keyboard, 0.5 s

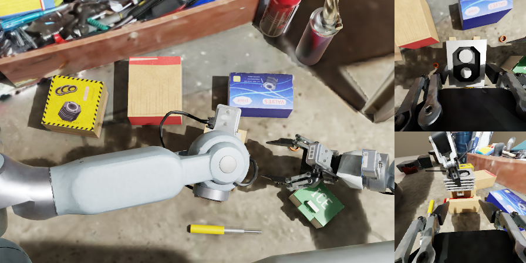R 149 1039 215, -88 42 20, 22 0 97, 72. L 49 1032 228, 5 97 25, 98 0 -21, 72. Camera 1177, 0 97 26, 100 0 0

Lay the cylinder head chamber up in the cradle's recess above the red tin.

L> d1 f11 w1 x41
